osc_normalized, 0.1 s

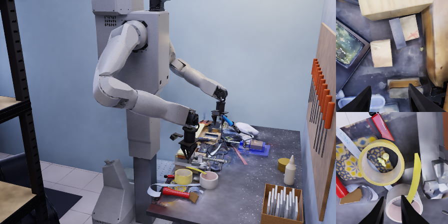R 383 -319 139, -4 0 -100, 25 97 -1, 20. L 421 296 84, -2 -19 -98, -99 14 -1, 45. Base. Camera 771 -1726 912, -31 89 -34, 94 33 0

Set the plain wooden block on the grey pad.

[0.025, 0.028, 0.022, 0.008, -0.002, -0.018, 0.56, 0.014, -0.018, -0.024, 0.028, -0.005, 0.018, -0.03, 0.000, 0.000, 0.000]
